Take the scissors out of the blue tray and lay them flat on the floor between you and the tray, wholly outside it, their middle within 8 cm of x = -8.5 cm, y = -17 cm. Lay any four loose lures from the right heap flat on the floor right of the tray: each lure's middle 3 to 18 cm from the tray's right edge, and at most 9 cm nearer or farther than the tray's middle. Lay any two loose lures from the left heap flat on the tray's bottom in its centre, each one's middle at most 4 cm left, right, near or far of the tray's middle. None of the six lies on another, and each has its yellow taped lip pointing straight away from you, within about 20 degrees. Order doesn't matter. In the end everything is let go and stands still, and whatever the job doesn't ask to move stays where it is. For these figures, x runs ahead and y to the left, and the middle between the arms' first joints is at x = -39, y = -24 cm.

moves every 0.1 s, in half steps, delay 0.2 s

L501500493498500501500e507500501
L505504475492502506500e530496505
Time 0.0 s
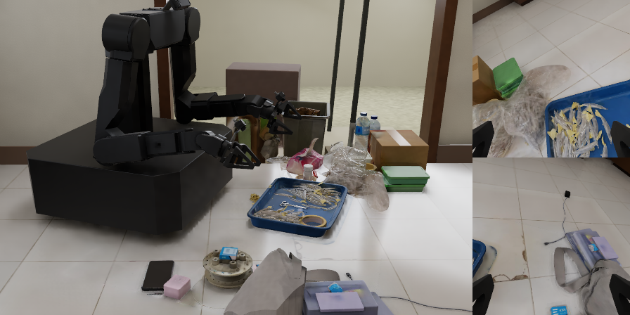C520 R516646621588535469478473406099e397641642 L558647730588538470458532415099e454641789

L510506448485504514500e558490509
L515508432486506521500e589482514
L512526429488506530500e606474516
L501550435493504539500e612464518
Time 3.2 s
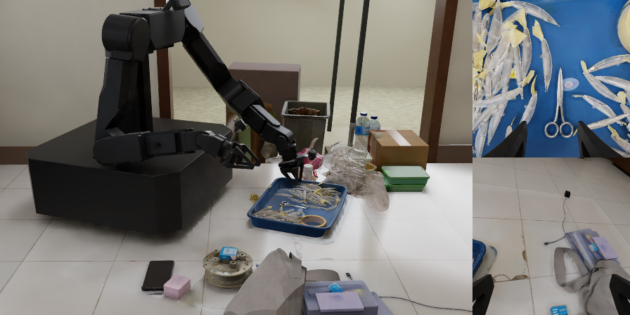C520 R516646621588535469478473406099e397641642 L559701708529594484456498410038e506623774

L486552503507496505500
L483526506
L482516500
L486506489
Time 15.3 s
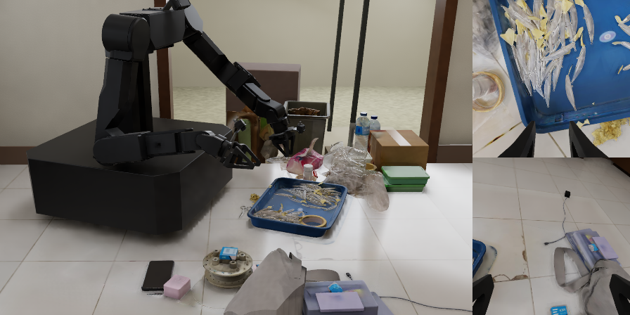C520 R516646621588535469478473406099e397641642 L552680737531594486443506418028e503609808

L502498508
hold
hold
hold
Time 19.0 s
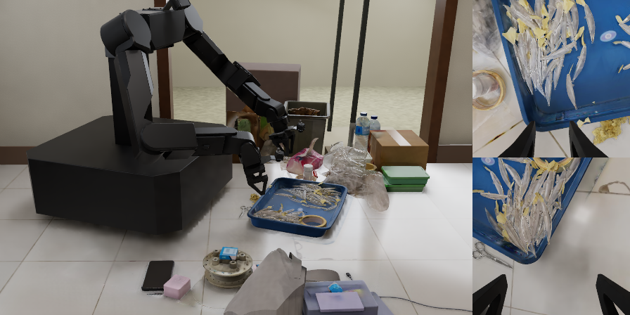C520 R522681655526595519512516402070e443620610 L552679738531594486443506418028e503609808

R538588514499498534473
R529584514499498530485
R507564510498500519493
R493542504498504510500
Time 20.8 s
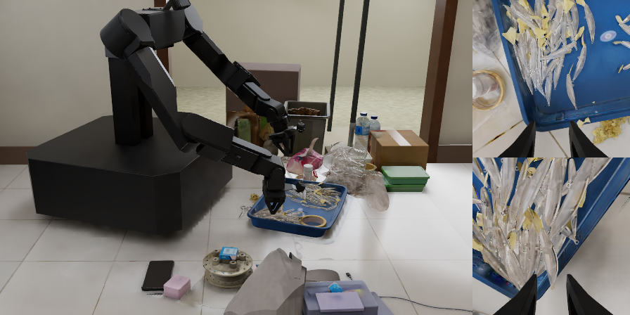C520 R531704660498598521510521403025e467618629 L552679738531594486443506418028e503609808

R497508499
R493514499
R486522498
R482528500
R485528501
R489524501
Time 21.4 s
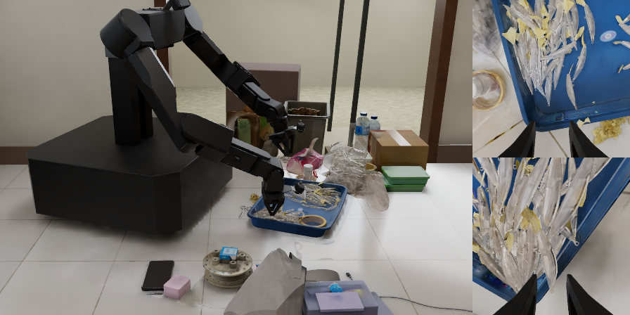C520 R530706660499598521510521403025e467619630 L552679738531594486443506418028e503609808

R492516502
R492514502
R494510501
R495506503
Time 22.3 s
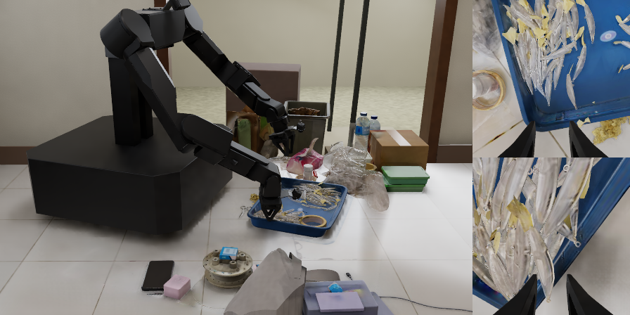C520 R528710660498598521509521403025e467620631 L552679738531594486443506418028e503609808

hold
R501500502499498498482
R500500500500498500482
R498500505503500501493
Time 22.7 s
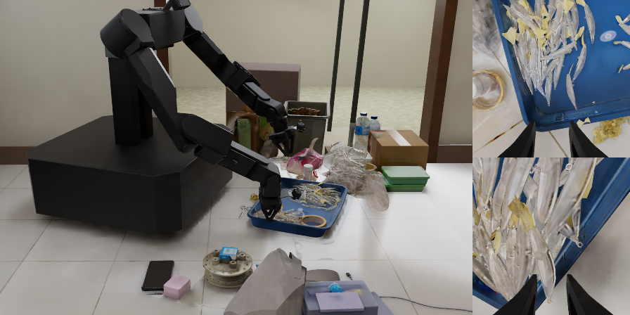C520 R528710660498598520510520403020e467620631 L552679738531594486443506418028e503609808

R501498511
R501498511
R500498509
R500490509
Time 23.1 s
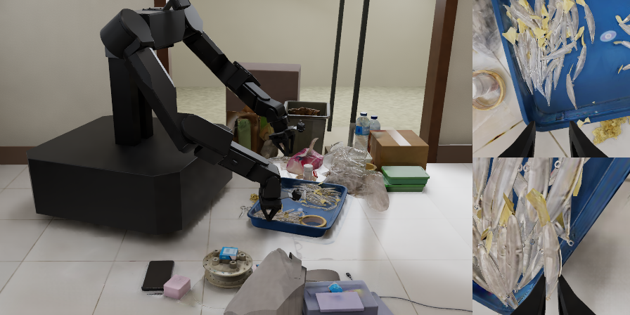C520 R528711659498598520509520402010e467620631 L552679738531594486443506418028e503609808

R500482509
R504464507
R501452484
R503466470
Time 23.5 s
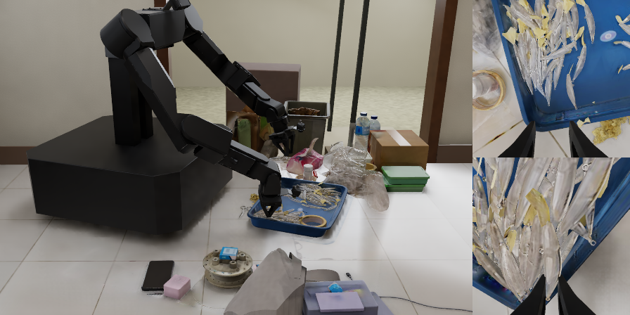C520 R528707665497597522511523403010e466620631 L552679738531594486443506418028e503609808

R503488465496504497500
R500500469496506500500
R500502469496506500500
R498500470
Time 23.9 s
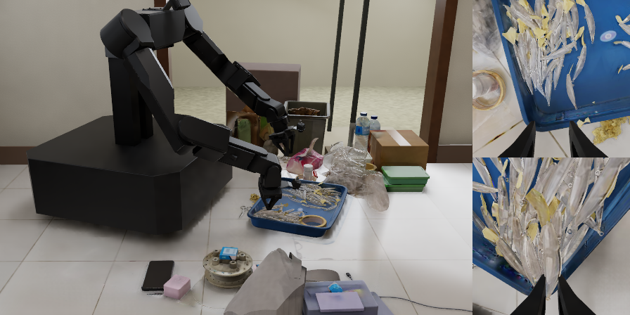C520 R528703665498597522513522403010e465620628 L552679738531594486443506418028e503609808

R498500470
R500500473
R500500482
R501500493
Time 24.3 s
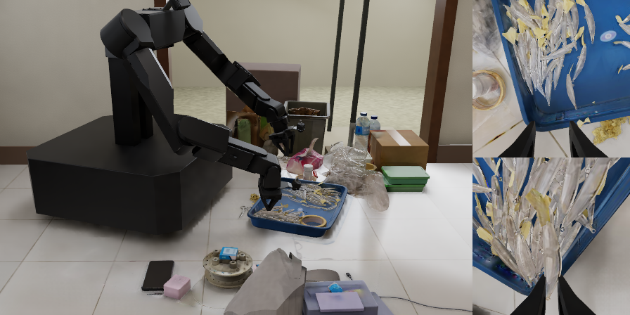C520 R528703663498598522511522403010e464620628 L552679738531594486443506418028e503609808

R502500495
R500500496
hold
hold
hold
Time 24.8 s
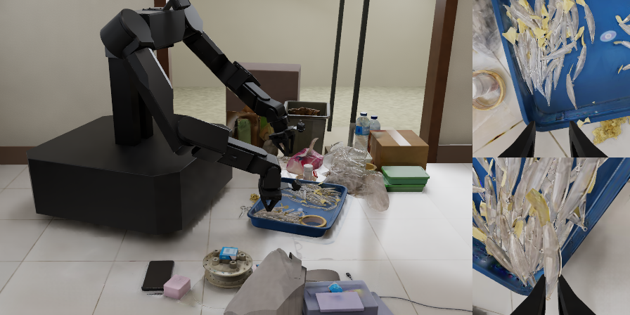C520 R528703661498598521510521403010e464620627 L552679738531594486443506418028e503609808

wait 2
R491500478498506501500
R481502458496514502500
R462504423495526503500
R447506408493534504500
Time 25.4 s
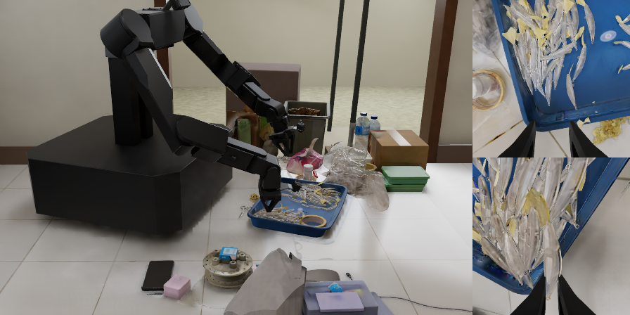C520 R528703658499598519507519402010e462620625 L552679738531594486443506418028e503609808

R445504402495534503500
R449502407495530503500
R456514417495534503500
R459528422493540504500
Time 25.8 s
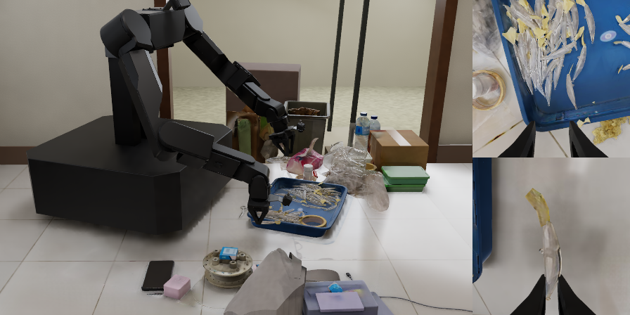C520 R516705635500599512480512403010e450621616 L552679738531594486443506418028e503609808

R471554461496530504500
R484574490498520505500
R492566511501510506500
R501548529
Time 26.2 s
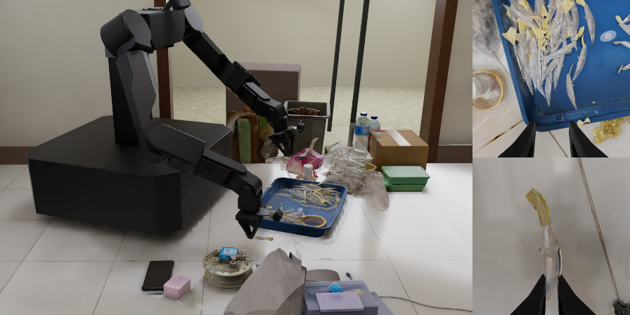C520 R511713621501600506458506409010e446622614 L552679738531594486443506418028e503609808

R504528518
R504518507
R510508511
R513502518
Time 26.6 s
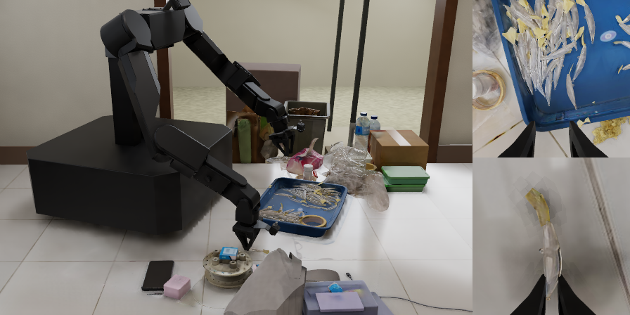C520 R509720623499600507457506410010e449624618 L552679738531594486443506418028e503609808

R515500521
R515498521
R512498521
R511498517
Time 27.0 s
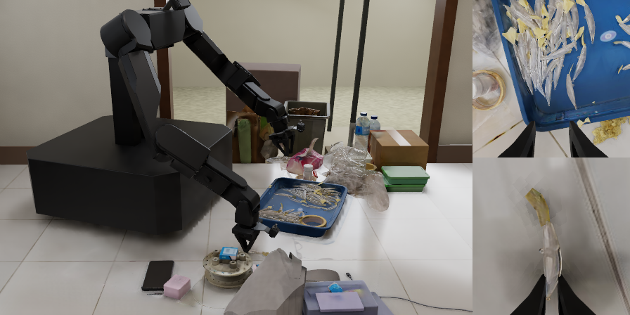C520 R509721622498600507457506410010e450623619 L552679738531594486443506418028e503609808

R506500508
R504500503
hold
hold
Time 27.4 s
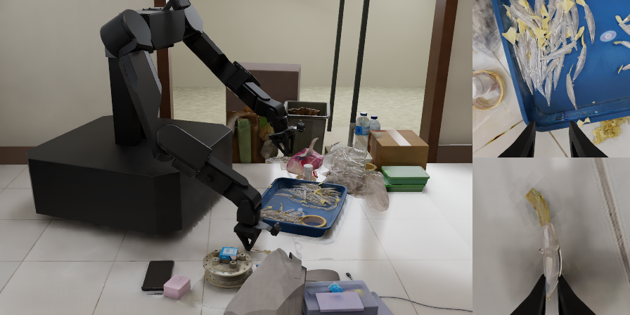C520 R511720625499600508457507410010e450624620 L552679738531594486443506418028e503609808

hold
R498502501500500500515
R498502501500500500515
R498500501500500500510
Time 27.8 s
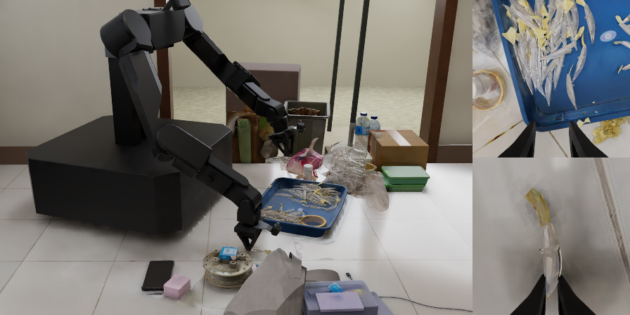C520 R511720624499600508457507410014e451623620 L552679738531594486443506418028e503609808

hold
hold
hold
R498492501
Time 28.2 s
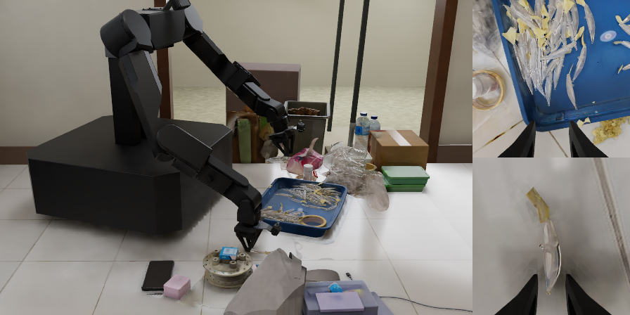C520 R511720624500600508457507410023e450623619 L552679738531594486443506418028e503609808

R500482500
R502446499496484493500
R494418487494470487500
R504414507489452479500
R521422543487442473500
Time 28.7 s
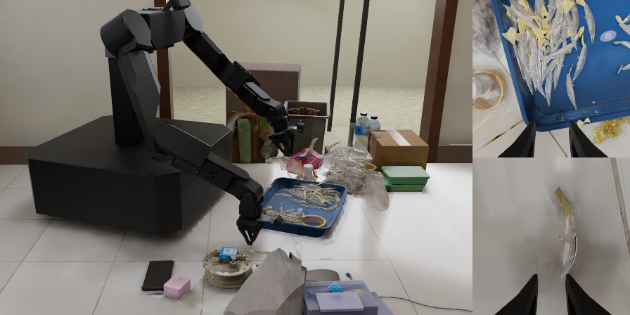C520 R512714627501600508464508407023e448623617 L552679738531594486443506418028e503609808

R538454604492438475500
R543480626493440477500
R545496627492444479500
R553490630493444477500
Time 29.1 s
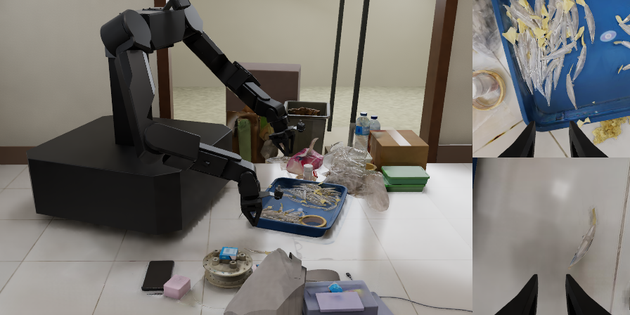C520 R516702636515599501503501400023e444620611 L552679738531594486443506418028e503609808

R557488624491444478500
R551494620489446479500
R549498616489446479500
R545502614488446481500
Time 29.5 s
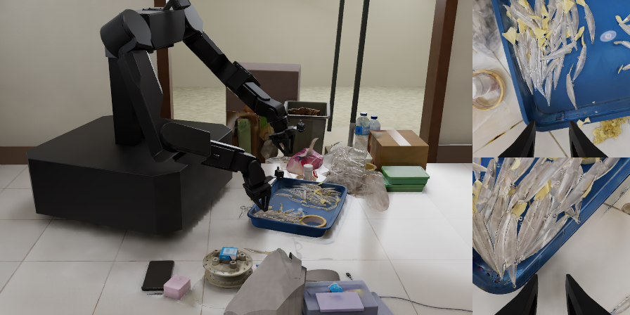C520 R527701666533594505547489412023e456621621 L552679738531594486443506418028e503609808

R549502607486448480500
R551500607488448479500
R547508604488448479500
R546518598486450480500
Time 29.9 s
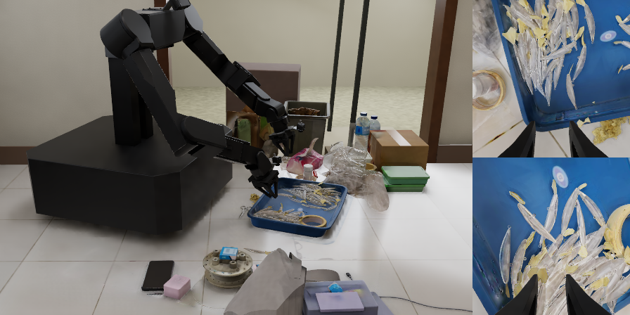C520 R535701688542590514572476435023e467620633 L552679738531594486443506418028e503609808

R529550548485456483500
R515574499486462485500
R500574451486484494500
R499556436487502502500
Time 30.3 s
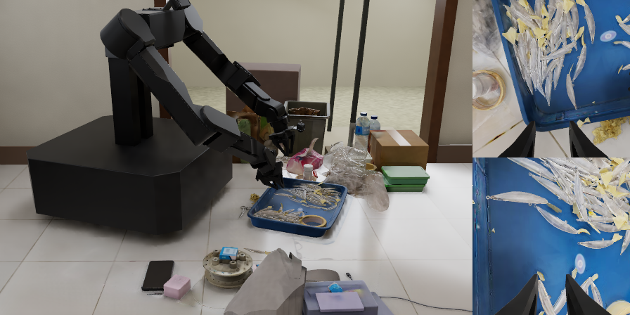C520 R542705710549582529586460468023e478617650 L552679738531594486443506418028e503609808

R497526468495502503500
R495512489
R495504507
R495504507
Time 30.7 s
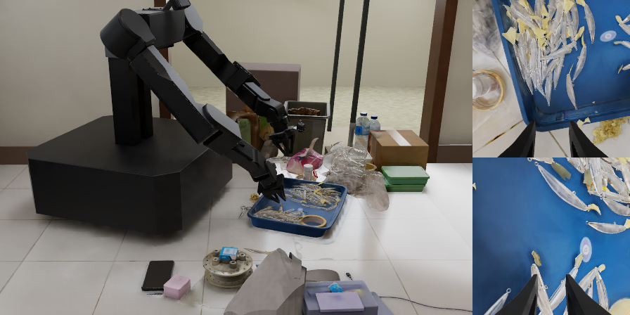C520 R544713701549583525586458472023e479617654 L552679738531594486443506418028e503609808

R494504505
R494506501
R496504500
hold
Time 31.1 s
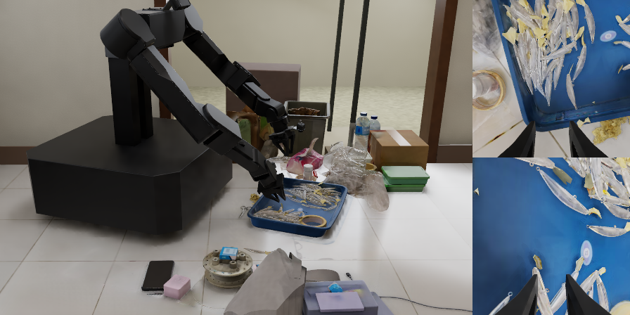C520 R543713702549583525586458473023e479617655 L552679738531594486443506418028e503609808

hold
hold
R498508496499500498500
R498514492496502497500
R496520487
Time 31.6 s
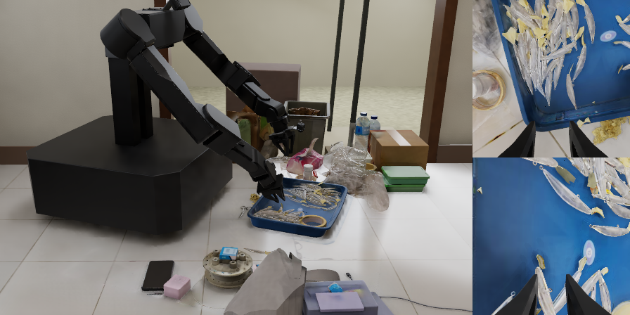C520 R543713702549584525587457474023e479617655 L552679738531594486443506418028e503609808

R496520487
R499518485
R502516486
R502512490
